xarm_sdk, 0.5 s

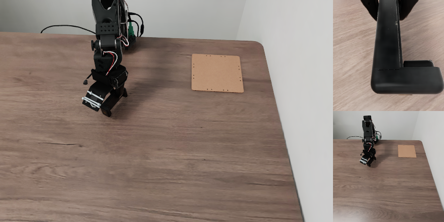R 227 21 46, 11 -1 -99, 56 82 5, 11. Camera 694 138 629, -58 1 -81, 1 100 1
arm.set_servo_cartesian([227.0, 21.0, 45.9, 176.9, 5.6, 145.4])
arm.set_gripper_position(83)

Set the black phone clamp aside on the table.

arm.set_servo_cartesian([189.7, -78.4, 41.2, 176.4, 3.2, 100.7])
arm.set_gripper_position(0)
